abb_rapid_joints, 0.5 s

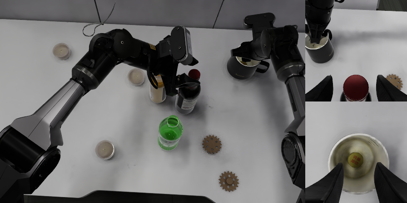R joints 8 130 -113 -8 56 -1, 542 -263 123, 39 -3 -92, 15 -98 9, 35. L joints -30 122 -113 -49 59 73, 403 -76 246, 7 -80 -60, -100 -9 0, 50. Camera 96 -1 865, 34 2 -94, 7 -100 0
T_ROB_R: MoveAbsJ [7.7,130.1,-113.1,-7.6,56.2,-0.7], vmax, fine, tool0;
T_ROB_R: g_MoveTo 35.0;
T_ROB_L: MoveAbsJ [-30.1,122.0,-112.7,-49.2,59.2,72.7], vmax, fine, tool0;
T_ROB_L: g_MoveTo 50.4;

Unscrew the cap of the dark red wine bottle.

T_ROB_R: MoveAbsJ [13.1,109.7,-66.0,-36.9,4.8,14.9], vmax, fine, tool0;
T_ROB_R: g_MoveTo 34.9;
T_ROB_L: g_MoveTo 49.7;
